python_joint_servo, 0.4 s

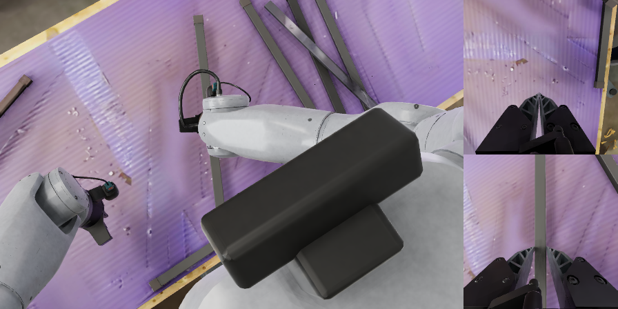R joints -81 -85 43 -52 76 8 -43, 329 -66 59, 30 -3 -95, -43 -90 -11, 20. L joints 62 -51 -9 -65 3 22 -35, 283 223 84, 1 -9 -100, -100 -3 0, 0. Camera 59 53 1147, 17 -11 -98, -54 -84 0
right.servo_j([-1.406, -1.476, 0.744, -0.900, 1.331, 0.145, -0.742])
right.gripper.move(0.020)
left.servo_j([1.076, -0.893, -0.153, -1.139, 0.047, 0.392, -0.612])
left.gripper.move(0.000)

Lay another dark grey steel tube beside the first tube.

right.servo_j([-1.409, -1.460, 0.732, -0.916, 1.326, 0.177, -0.734])
right.gripper.move(0.000)
